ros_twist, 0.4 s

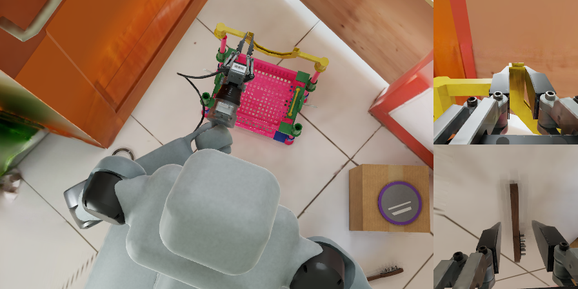R 12 -484 74, 27 -35 -90, 80 60 0, 33. L 502 101 432, 100 5 2, 5 -100 -4, 15. Camera 1 -3 1792, 15 6 -99, 37 -93 0

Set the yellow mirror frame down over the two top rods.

right_twist: {linear: {x: 0.000, y: 0.000, z: 0.000}, angular: {x: 0.00, y: 0.00, z: 0.00}}
right_gripper: {position: 0.034}
left_twist: {linear: {x: -0.002, y: -0.005, z: -0.024}, angular: {x: 0.03, y: 0.02, z: 0.01}}
left_gripper: {position: 0.000}
